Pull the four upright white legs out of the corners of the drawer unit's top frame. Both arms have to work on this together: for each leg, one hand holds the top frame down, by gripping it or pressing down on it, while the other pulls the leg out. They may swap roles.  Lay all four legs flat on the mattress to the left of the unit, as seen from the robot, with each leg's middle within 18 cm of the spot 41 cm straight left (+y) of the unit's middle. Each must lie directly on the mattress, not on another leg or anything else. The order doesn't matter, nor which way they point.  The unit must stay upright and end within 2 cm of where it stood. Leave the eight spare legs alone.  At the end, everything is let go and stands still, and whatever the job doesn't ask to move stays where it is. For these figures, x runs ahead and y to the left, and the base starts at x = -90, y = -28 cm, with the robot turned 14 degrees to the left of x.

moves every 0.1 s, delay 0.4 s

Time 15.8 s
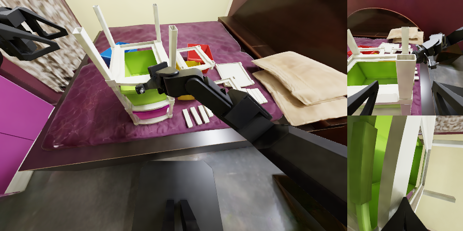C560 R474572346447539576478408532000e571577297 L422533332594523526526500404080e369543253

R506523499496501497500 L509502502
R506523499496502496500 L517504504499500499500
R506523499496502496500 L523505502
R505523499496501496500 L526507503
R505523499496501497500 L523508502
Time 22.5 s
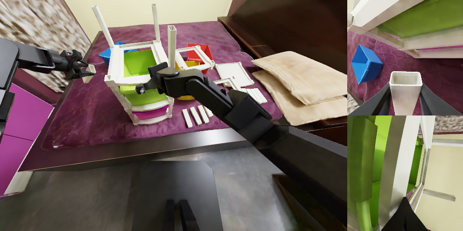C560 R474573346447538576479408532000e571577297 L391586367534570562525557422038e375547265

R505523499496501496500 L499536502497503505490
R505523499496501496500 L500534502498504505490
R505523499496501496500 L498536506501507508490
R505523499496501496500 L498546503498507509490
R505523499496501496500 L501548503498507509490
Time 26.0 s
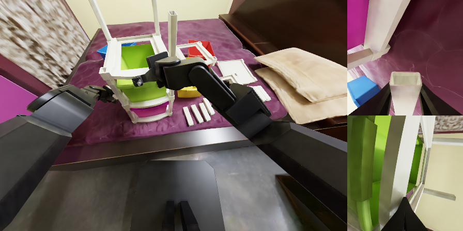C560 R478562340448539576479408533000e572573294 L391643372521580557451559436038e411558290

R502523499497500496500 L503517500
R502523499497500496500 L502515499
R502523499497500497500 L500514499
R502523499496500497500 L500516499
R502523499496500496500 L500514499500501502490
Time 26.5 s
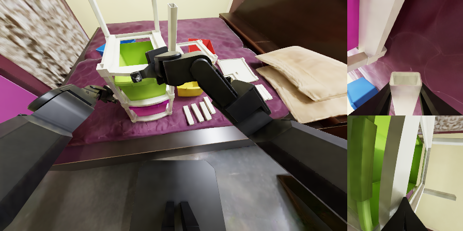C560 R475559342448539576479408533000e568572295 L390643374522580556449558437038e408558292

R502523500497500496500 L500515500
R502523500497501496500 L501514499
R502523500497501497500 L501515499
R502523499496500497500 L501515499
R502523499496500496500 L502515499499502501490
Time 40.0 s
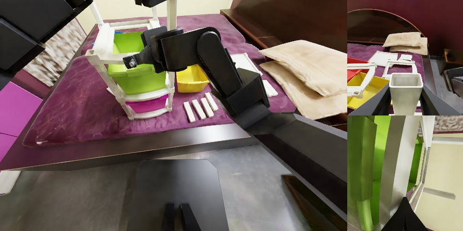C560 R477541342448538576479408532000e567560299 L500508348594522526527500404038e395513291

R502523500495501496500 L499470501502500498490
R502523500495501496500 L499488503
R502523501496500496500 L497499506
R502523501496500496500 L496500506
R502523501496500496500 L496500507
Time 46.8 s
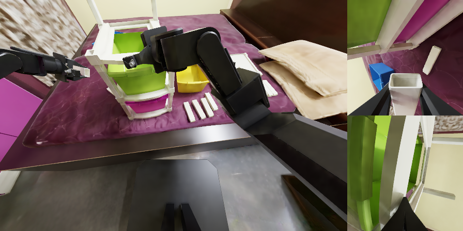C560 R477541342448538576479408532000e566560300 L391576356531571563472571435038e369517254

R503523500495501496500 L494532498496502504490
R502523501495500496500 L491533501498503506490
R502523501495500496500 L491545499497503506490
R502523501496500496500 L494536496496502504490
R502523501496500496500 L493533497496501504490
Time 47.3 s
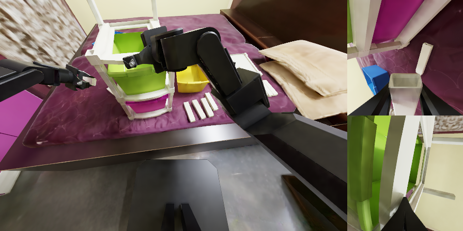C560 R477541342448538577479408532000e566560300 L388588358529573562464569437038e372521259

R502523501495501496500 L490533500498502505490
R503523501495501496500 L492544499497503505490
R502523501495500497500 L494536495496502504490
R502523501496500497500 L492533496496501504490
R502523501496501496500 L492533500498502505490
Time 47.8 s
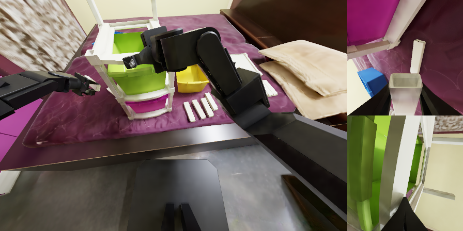C560 R477541342448538576479408532000e566561300 L385602360527575561457565438038e375527264

R503523500495501496500 L491543498497502505490
R502523500495501496500 L496536494496502503490
R502523501495500496500 L493530494497500503490
R502523501496500496500 L493524498499501503490
R502523501496501496500 L492526495498500503490
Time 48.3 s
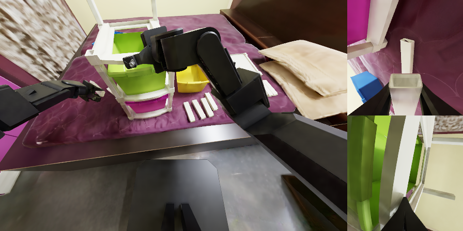C560 R476541342448538576479408532000e566560300 L383619361525578558450562439038e380535270

R502523501495501496500 L498525495497500502490
R502523500495500496500 L499520496498501502490
R502523500495500497500 L496516497
R502523501495500497500 L496514495498501502490
R502523501496501496500 L496513495498501502490
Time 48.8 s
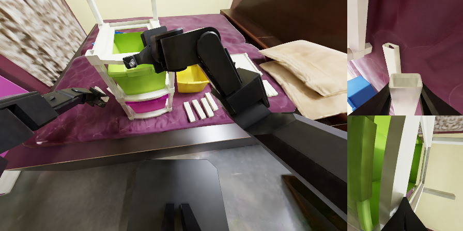C560 R477541342448538576479408532000e566561300 L381630361524579556449560438038e386542275

R502523501496501496500 L498512496
R502523500495500496500 L499513496
R502523500495500496500 L500514495
R502523501496500496500 L500510496498500502516
R502523501496500497500 L499506496498500502516
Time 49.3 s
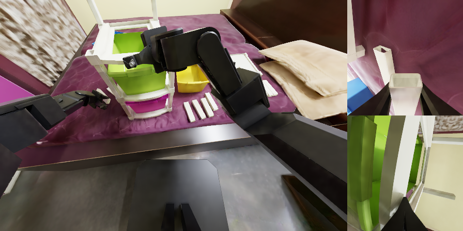C560 R477541342448538576479408532000e566561300 L380634361523579557448559439038e390546278

R502523501495501496500 L501503497499501501514
R503523500495501496500 L501503497
R502523501495501496500 L501503497
R502523501495500497500 L501503497
R502523501496500497500 L501503497
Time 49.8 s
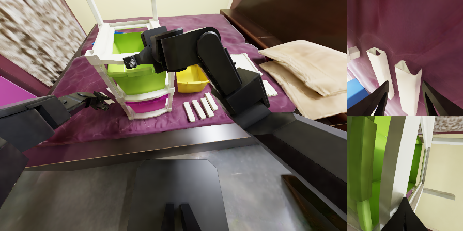C560 R476541342448538576479408532000e566560300 L380637361523580556448558438052e392548279

R502523501496501496500 L501502497
R502523500495501496500 L500502498
R502523501495501496500 L501501499
R502523500495500497500
R502523501495500497500
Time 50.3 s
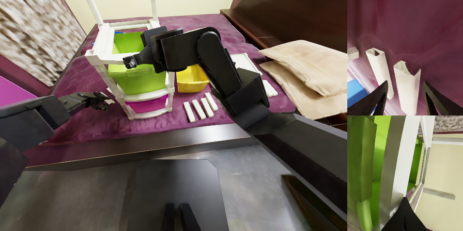C560 R476541342448538576479408532000e566561300 L380637360522580555447558438052e392548279

R502523501495501496500
R502523501495501496500
R502523500495500497500
R502523500495500497500 L499494499500501500505
R502523501495500496500 L497489498500502500505
R502523501496500496500 L492477495501502500507
R502523501496500497500 L484467492501500500505
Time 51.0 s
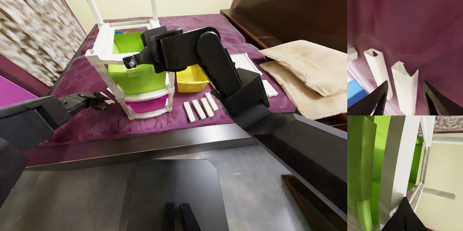C560 R477541342448538577479408532000e566561299 L380637360522580555447557438052e391547278

R503523501495501496500 L488449493501498498500
R503523500495501496500 L497434501502497496500
R503523501495501496500 L510422509503495492510
R502523501495500497500 L516421512502491489510
R502523501495500497500 L522426510501490488506
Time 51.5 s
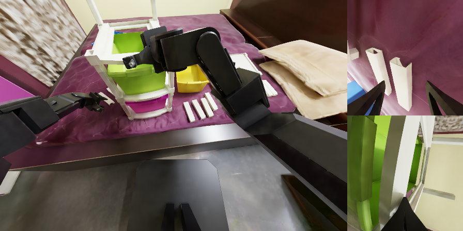C560 R476541342448538576479408532000e566561300 L375631352521584550447552433060e383540272

R502523501496501496500 L520431509500488488500
R502523501496501496500 L519436509500488487500
R502523500495500497500 L517439510501488488500
R502523500495500497500 L514443510501486489500
R502523501496501496500 L513444511501486488500
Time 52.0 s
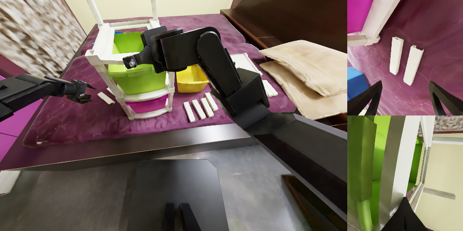C560 R477541342448538576479408532000e566561300 L379602351524584549471554421070e373526261

R502523501496501496500 L511446513501486489500
R502523500495500497500 L509447514502485489500
R502523500495500497500 L510449515503485488500
R502523501496501496500 L507453514502484489500
R502523501496501496500 L506456515503484489500
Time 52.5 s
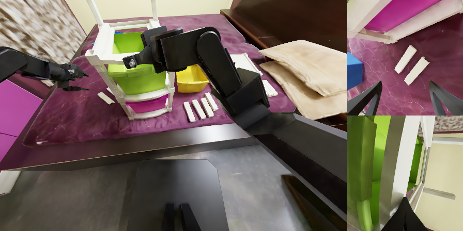C560 R477541342448538576479408532000e566561300 L387581352527583550505550414070e371521257

R502523500495500497500 L506458517503484488500
R502523500495500497500 L505461516502484488500
R502523501496501496500 L505462516503484488500
R502523501496501496500 L506460516504484488500
R502523500495500497500 L508460515504485489500
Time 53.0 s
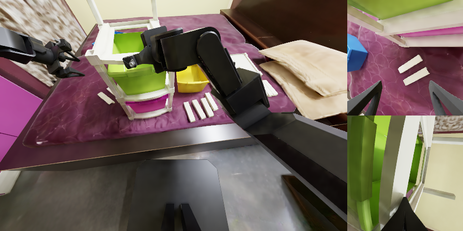C560 R477541342448538576479408532000e566561300 L392563356528578556539545419070e370521256

R502523500495500497500 L513459515505487489500
R502523501496501496500 L515458515506487488500
R502523501496501496500 L517459516506487488500
R502523500495500497500 L519460516507488488500
R502523500495500497500 L521460517508488488500
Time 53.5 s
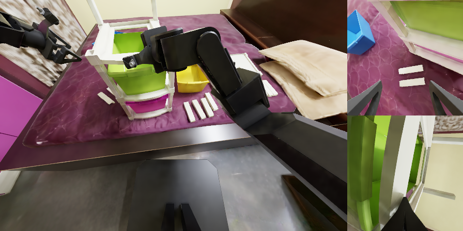C560 R477541342448538576479408532000e566561300 L393550362522573565571534438070e371521256

R502523501496501496500 L521461517508488489500
R502523501496501496500 L523462518508488489500
R502523500495500497500 L523461519509487489500
R502523500495500497500 L524458520511487491500
R502523501496501496500 L524458520512488492500
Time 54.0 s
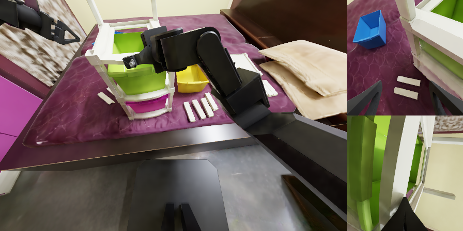C560 R477541342448538576479408532000e566561300 L397537370514563576591522465070e372523260

R502523501496501496500 L525460521512488492500
R502523500495500497500 L525461522512487493500
R502523500495500497500 L527462523512487494500
R502523501496501496500 L527463523513487495500
R502523501496501496500 L527465524513487496500
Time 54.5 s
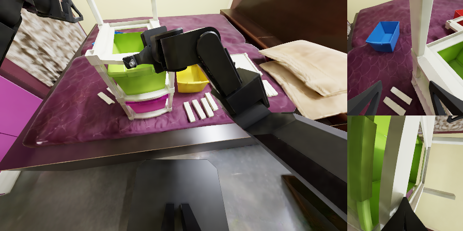C560 R477541342448538576479408532000e566561300 L404525380498551586599510496070e379527271

R502523500495500497500 L525471525511487497500
R502523500495500497500 L515481517506492498500
R502523501496501496500 L504489508
R502523501496501496500 L491492502
R502523501495501496500 L489491501
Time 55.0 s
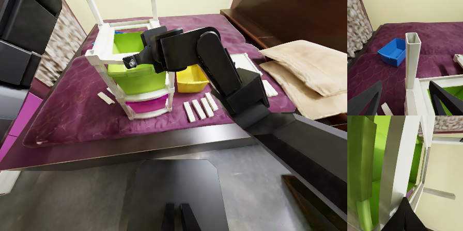C560 R477541342448538576479408532000e566561299 L416511391477532592597501524070e391528285

R502523501495501496500 L490490500
R502523501496501496500 L491490500
R502523501496500496500 L493491500
R502523501495500496500 L496494500
R503523501495501496500 L498497500
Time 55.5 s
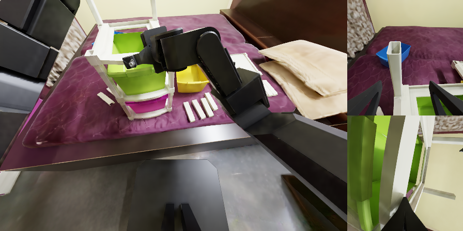C560 R476541342448538576479408532000e566561300 L419511393477532592597500524070e396528291

R503523501496501496500
R502523501496501497500
R502523501496500497500
R502523501495500496500
R503523501495501496500
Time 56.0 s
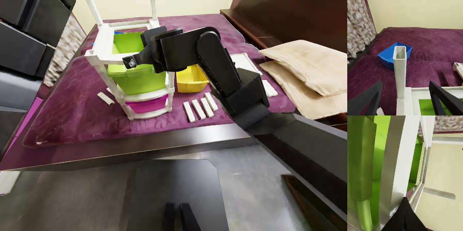C560 R476541342448538576479408532000e566561300 L418509393476531592597500525070e396527290

R503523501495501496500
R502523501495501496500
R502523501496501496500
R502523501496500496500
R502523500495500496500 L494502505
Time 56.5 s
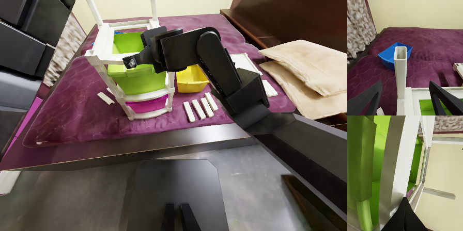C560 R476541342448538576479408532000e566561299 L417509393476531592597500525070e396527290

R502523500495501496500 L488504510
R502523501496501497500 L487508516
R502523500496500497500 L490509519
R502523500495500496500 L495509519
R502523500495500496500 L502509519499501497500
R502523500495500497500 L505507515499502497486
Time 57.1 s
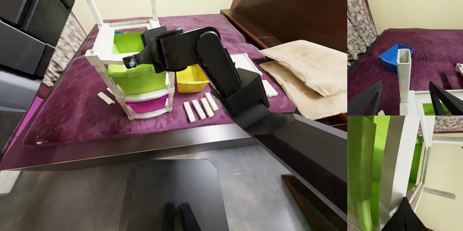C560 R477541342448538576479408532000e566561299 L413509397475530592597502526070e396527291

R502523500495500496500 L503504510499501498486
R502523501496501496500 L503502505500500498460
R502523500495500497500 L506501503500501498460
R502523500495500496500 L507501502500501499460
R503523501496501496500 L501501501500500499480
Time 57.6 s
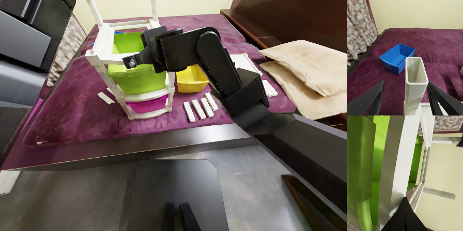C560 R477541342448538576479408532000e566561299 L410512404474531592596502527055e399526293

R502523500496500496500 L500501500500500499481
R502523500495500496500 L500501500499500499481
R502523500495501496500
R502523500496500496500 L500496500
R502523500496500496500 L501493501
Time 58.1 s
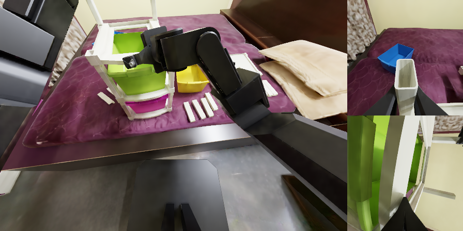C560 R476541342448538576479408532000e566561299 L412512405476531592597501525020e400526294

R502523501496500496500 L501485501
R503523501496501496500 L502477500
R503523500495501496500 L501468500
R503523500495501496500 L502458500504501500490
R502523500496500496500 L501461500505500501490
R502523500496500496500 L503486500
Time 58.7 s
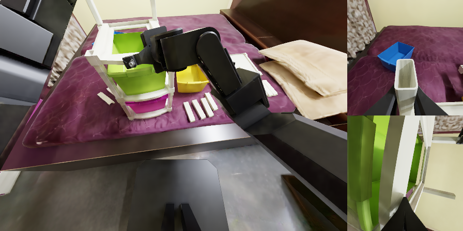C560 R476541342448538576479408532000e566561299 L412512405476535590597501526020e400524294

R502523500496500496500 L502508501
R502523501496500496500 L502510501
R502523500495500496500 L503510501
R502523500495500496500 L504510501
R502523500496500497500 L503509501
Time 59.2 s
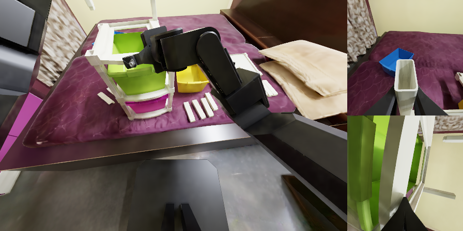C560 R477541342448538576479408532000e566561299 L410498404475530592596499526020e400518295

R502523500496500496500 L503507500
R503523500495501496500 L503502500
R503523500495501496500 L502500500
R502523500496500496500 L502499500
R502523500496500496500
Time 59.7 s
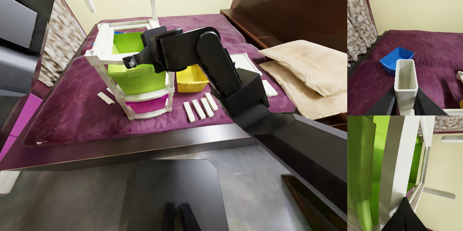C560 R476541342448538576479408532000e566561299 L410500404475531592596500527020e400519295

R502523500496500496500
R502523500496500496500 L493502495497504506490
R502523500495500496500 L486503491495507513490
R502523500495501496500 L473504486495507516490
R503523501496501496500 L468505484494506517490
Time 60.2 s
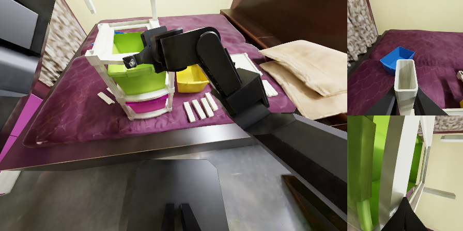C560 R477541342448538576479408532000e566561299 L410501404475531592596500527020e399519294

R502523501496500496500 L473507484494506516490
R502523500496500496500 L480507486495508516490
R502523500495500496500 L481508485496509516490
R502523500495500496500 L477511484495508516490
R502523501496500497500 L477517483495508516490
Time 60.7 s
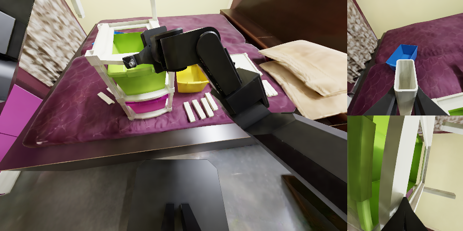C560 R477541342448538576479408532000e566561299 L403505400480536591596527510020e391517287

R502523501496500497500 L478520484495509515490
R503523500495501496500 L481527483494509515490
R503523500495501496500 L480530483494508514490
R503523500496501496500 L487521488496505508490
R502523501496500496500 L488521490497505507490
